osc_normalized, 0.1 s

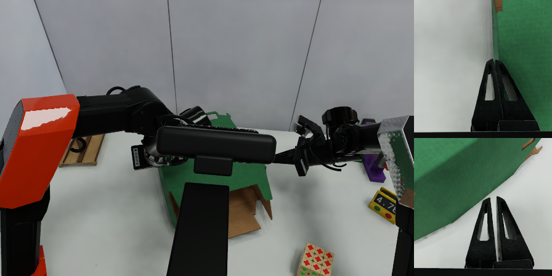R 393 -150 95, 21 86 -47, 96 -26 -5, 3. L 297 140 142, 55 27 -79, 39 -92 -4, 0. Camera -154 -37 593, 77 10 -63, 13 -99 0

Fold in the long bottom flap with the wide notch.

[-0.028, -0.001, 0.061, -0.012, 0.020, -0.089, 0.08, 0.012, -0.020, 0.007, -0.004, 0.014, -0.072, 0.15]
